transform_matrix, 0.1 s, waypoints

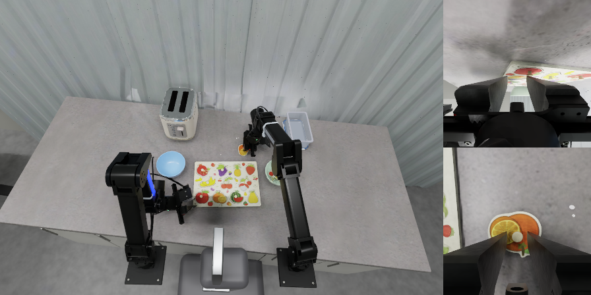R 513 -104 21, 0 31 -95, 100 1 1, 24. L 226 124 32, 24 -75 -62, 95 30 0, 30. Camera -104 19 1037, 52 -1 -86, 2 -100 2
right matrix: -0.011 1.000 0.004 0.513 0.950 0.009 0.313 -0.104 0.313 0.007 -0.950 0.021; gripper: 0.024
left matrix: -0.190 0.953 0.236 0.226 0.586 0.302 -0.752 0.124 -0.788 -0.004 -0.616 0.032; gripper: 0.030

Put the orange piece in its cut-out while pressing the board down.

right matrix: -0.009 1.000 0.003 0.512 0.948 0.008 0.317 -0.104 0.317 0.006 -0.948 0.016
left matrix: -0.186 0.954 0.235 0.226 0.590 0.300 -0.750 0.124 -0.786 0.000 -0.619 0.032; gripper: 0.031
